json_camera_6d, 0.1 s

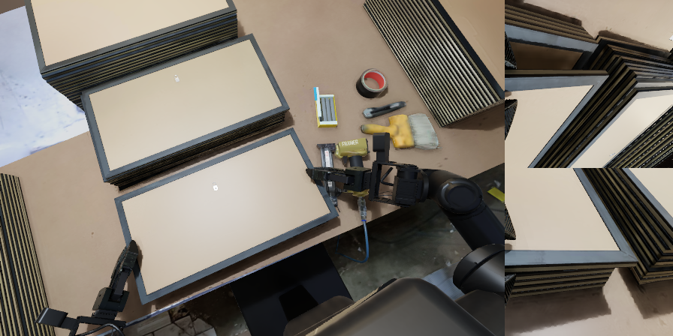R 181 9 735, -73 -14 67, 69 -9 72, 32. L -343 220 677, 7 -79 61, 64 -44 -63, 29. Camera 803, 0 -24 -97
{"right": {"position": [0.181, 0.009, 0.735], "rotation": [0.037, -0.987, -0.159, 0.686, -0.091, 0.722], "gripper": 0.032}, "left": {"position": [-0.343, 0.220, 0.677], "rotation": [-0.766, -0.432, -0.476, 0.639, -0.436, -0.633], "gripper": 0.029}}

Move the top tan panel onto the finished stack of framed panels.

{"right": {"position": [0.180, 0.006, 0.719], "rotation": [0.032, -0.986, -0.164, 0.680, -0.099, 0.726], "gripper": 0.000}, "left": {"position": [-0.340, 0.215, 0.667], "rotation": [-0.764, -0.435, -0.477, 0.641, -0.425, -0.639], "gripper": 0.000}}
